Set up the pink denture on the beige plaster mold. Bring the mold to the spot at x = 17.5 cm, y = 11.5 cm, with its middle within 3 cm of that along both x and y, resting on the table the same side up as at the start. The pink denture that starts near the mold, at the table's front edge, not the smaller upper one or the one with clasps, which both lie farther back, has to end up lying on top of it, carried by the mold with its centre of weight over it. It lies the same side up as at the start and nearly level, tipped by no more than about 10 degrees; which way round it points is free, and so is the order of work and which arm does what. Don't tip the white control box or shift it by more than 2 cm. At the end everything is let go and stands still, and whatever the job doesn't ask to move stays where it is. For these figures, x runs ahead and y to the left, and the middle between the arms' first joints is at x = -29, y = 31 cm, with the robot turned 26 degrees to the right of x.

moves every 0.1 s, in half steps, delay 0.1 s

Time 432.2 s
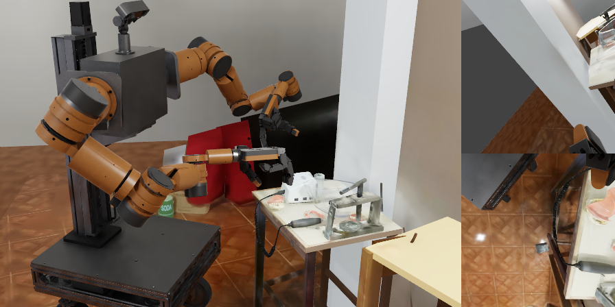C520 R535684688510599499406510533082e444650602 L566679808586538465463498407151e511661873

hold
hold
hold
hold
hold
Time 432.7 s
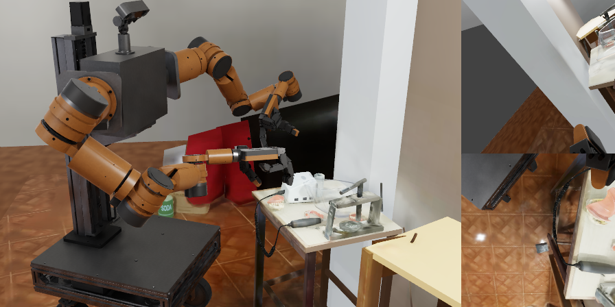C520 R535684688510599499406510533082e444650602 L566679808586538465463498407151e511661873

done
